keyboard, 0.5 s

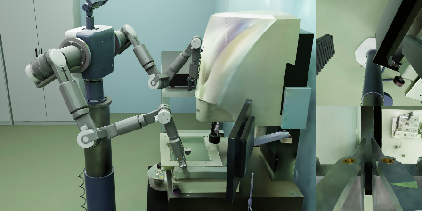R 132 881 1487, 32 95 0, 1 0 -100, 0. L 216 708 2157, -4 100 3, 37 4 -93, 75. Camera 1152, 0 34 94, 100 0 0

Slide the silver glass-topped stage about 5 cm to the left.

R> w7
